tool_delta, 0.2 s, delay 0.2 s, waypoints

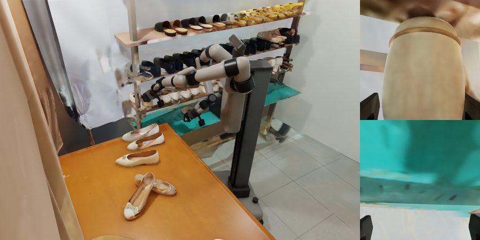R 62 1089 1618, -44 79 42, -69 0 -73, 79. L -223 923 1617, -49 73 47, -65 4 -76, 65. Camera 1191, 0 56 83, 100 0 0

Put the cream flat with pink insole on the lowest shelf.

R500500500500500500501 L492501448498500500501
